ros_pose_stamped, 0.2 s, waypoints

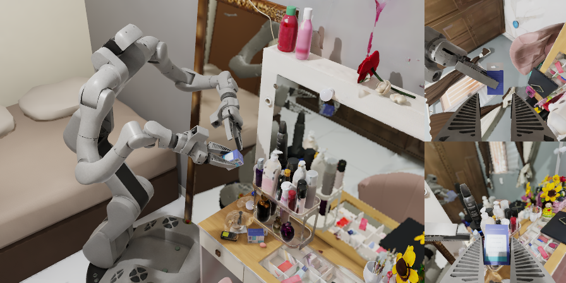R 496 -128 543, 77 45 -45, 40 -89 -21, 56. L 484 -46 565, 40 -89 -21, 42 38 -82, 68. Camera 904 -1463 1579, -28 78 -56, 94 34 0
right_pose: {position: {x: 0.4964, y: -0.1279, z: 0.5428}, orientation: {x: -0.843, y: -0.126, z: -0.485, w: 0.196}}
right_gripper: {position: 0.0556}
left_pose: {position: {x: 0.4843, y: -0.0457, z: 0.5645}, orientation: {x: 0.058, y: 0.775, z: -0.553, w: 0.302}}
left_gripper: {position: 0.0676}

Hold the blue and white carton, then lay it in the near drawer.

right_pose: {position: {x: 0.4983, y: -0.1288, z: 0.5439}, orientation: {x: -0.842, y: -0.129, z: -0.487, w: 0.191}}
right_gripper: {position: 0.0524}
left_pose: {position: {x: 0.4843, y: -0.0458, z: 0.5645}, orientation: {x: 0.058, y: 0.774, z: -0.553, w: 0.302}}
left_gripper: {position: 0.0673}
